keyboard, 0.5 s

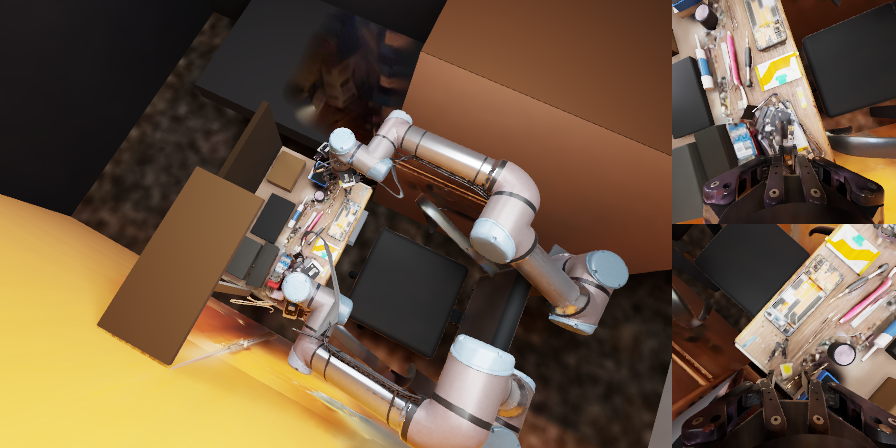R 22 1250 473, 1 100 0, -97 1 -26, 46. L -124 1238 86, -8 99 9, 70 12 -70, 15. Camera 1291, 0 97 24, 100 0 0

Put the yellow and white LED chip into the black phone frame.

L> x15
